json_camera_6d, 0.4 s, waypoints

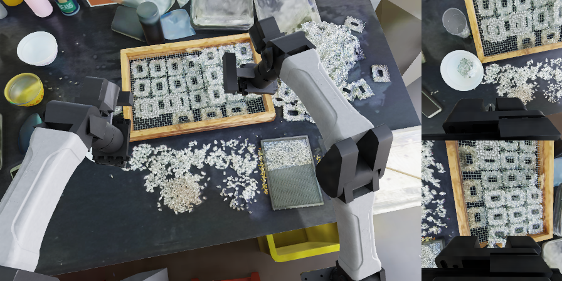R 140 -142 789, -26 15 95, -5 -99 14, 14. L -212 58 674, 3 19 98, 100 2 -4, 1. Camera 763, -1 -34 -94
{"right": {"position": [0.140, -0.142, 0.789], "rotation": [-0.964, 0.013, -0.267, -0.053, -0.988, 0.145], "gripper": 0.014}, "left": {"position": [-0.212, 0.058, 0.674], "rotation": [0.023, -0.982, 0.187, 0.999, 0.017, -0.037], "gripper": 0.001}}

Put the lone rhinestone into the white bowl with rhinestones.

{"right": {"position": [0.108, -0.136, 0.807], "rotation": [-0.968, -0.021, -0.250, -0.020, -0.987, 0.158], "gripper": 0.000}, "left": {"position": [-0.289, 0.000, 0.727], "rotation": [0.076, -0.979, 0.191, 0.997, 0.071, -0.031], "gripper": 0.000}}
